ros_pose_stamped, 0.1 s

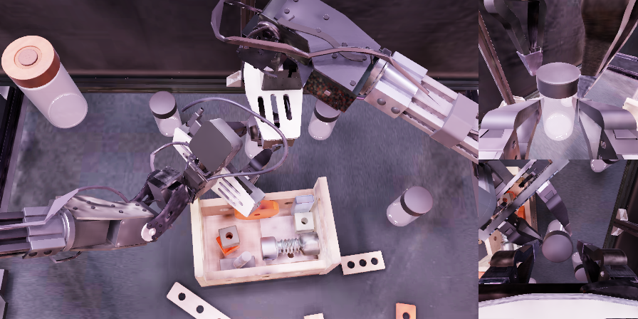R 268 -27 192, -1 2 -100, 99 10 -1, 53. L 267 -25 149, 69 -69 -24, -71 -70 -3, 36. Camera -6 5 752, 36 0 -93, 0 -100 0
right_pose: {position: {x: 0.2684, y: -0.0266, z: 0.1921}, orientation: {x: -0.670, y: -0.742, z: -0.005, w: 0.013}}
right_gripper: {position: 0.0528}
left_pose: {position: {x: 0.2674, y: -0.0253, z: 0.1487}, orientation: {x: 0.724, y: -0.312, z: 0.572, w: 0.229}}
left_gripper: {position: 0.0356}

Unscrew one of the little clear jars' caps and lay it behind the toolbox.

right_pose: {position: {x: 0.2671, y: -0.0293, z: 0.1976}, orientation: {x: -0.668, y: -0.744, z: -0.007, w: 0.015}}
left_pose: {position: {x: 0.2674, y: -0.0252, z: 0.1486}, orientation: {x: 0.724, y: -0.311, z: 0.572, w: 0.229}}
left_gripper: {position: 0.0000}
